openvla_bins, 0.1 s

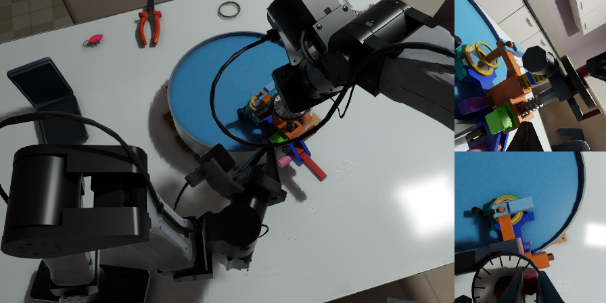R 112 -100 639, -8 0 100, 90 -42 8, 12. L 65 -1 675, 32 -83 46, 46 -29 -84, 0. Camera 737, -7 -47 -88

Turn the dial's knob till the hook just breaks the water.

130 127 128 128 128 128 16 128 128 128 128 128 128 0
